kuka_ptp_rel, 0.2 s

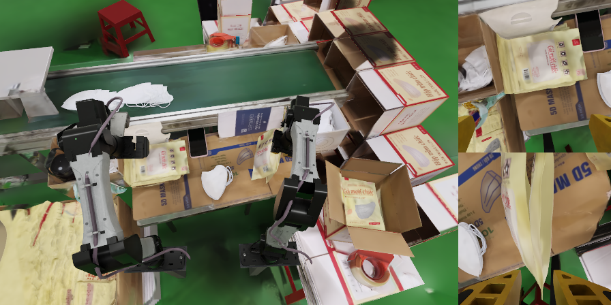R joints -14 94 91 -80 -7 3, 315 -253 193, 15 9 -99, -27 -95 -13, 24. L joints 13 77 97 -83 5 12, 276 250 309, 47 2 -88, 0 -100 -2, 94. Camera -134 -38 957, 51 -3 -86, -4 -100 1

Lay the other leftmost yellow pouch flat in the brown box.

R: PTP_REL {A1 0.02, A2 -0.73, A3 -6.09, A4 5.51, A5 0.09, A6 0.33}
R: GRIP(23.7)
